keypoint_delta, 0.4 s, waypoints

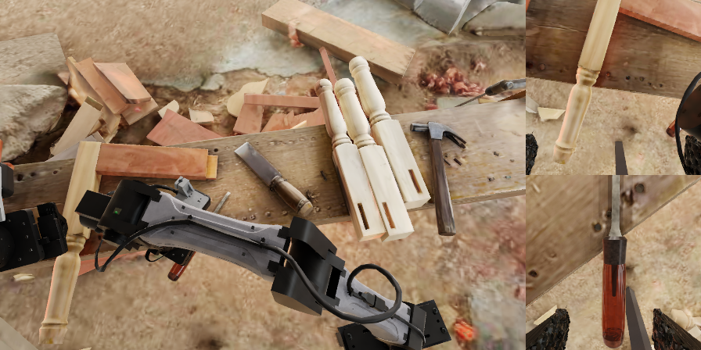R -159 707 187, 10 98 15, 88 -1 -48, 55. L -331 501 142, -13 89 44, 96 0 27, 94. Camera 799, 0 91 42, 100 0 0

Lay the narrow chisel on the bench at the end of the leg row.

R506576504507501495492501503 L500500500
